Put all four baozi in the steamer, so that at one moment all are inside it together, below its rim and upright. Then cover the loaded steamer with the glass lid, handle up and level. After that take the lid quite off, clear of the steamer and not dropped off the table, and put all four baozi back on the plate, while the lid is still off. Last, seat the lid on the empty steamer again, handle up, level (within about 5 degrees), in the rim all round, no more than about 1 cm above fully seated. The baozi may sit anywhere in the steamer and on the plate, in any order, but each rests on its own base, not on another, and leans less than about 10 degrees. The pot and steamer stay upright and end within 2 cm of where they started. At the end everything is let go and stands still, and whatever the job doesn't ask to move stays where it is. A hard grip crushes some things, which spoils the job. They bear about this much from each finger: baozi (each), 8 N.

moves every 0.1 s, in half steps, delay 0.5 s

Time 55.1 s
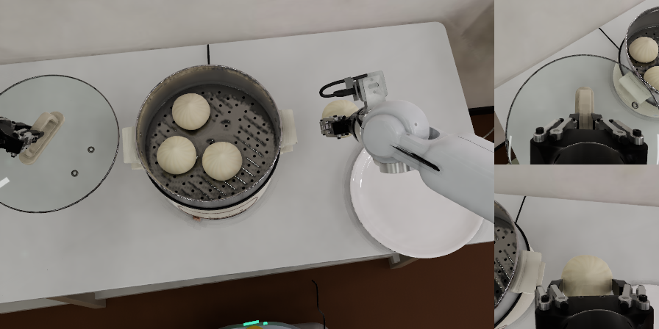C572 R543749353490589544597500523071e616651265 L399733340523589539586500449018e376635224

R480488504 Le527460518
R480488504e481478509 Le533456521
R480486504e481472509 L494498500
R481484507502496500500
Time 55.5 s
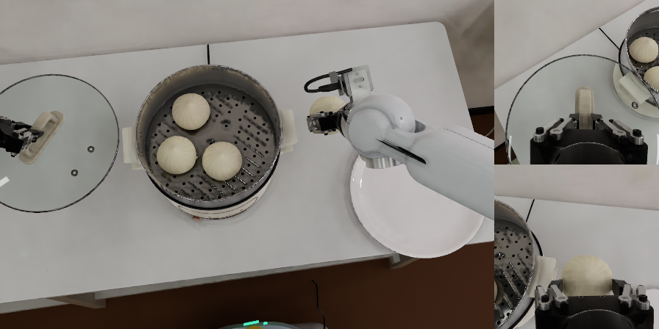C572 R537746353489589544597500524071e612648268 L399733340523589539586500449018e379630226

R483486507
R490492503 Le521474514
R494494502e492490503 Le521476514
R496494502e494490504 L498496500
